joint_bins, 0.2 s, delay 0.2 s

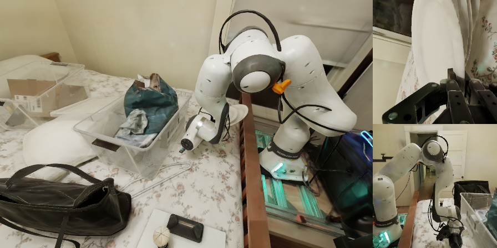R joints 25 48 -24 -131 -65 123 60, 368 -234 52, -18 -94 -30, -28 34 -90, 11. Camera 341 569 692, 16 -75 -64, -96 -26 7

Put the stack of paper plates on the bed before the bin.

136 121 131 123 134 124 132 0
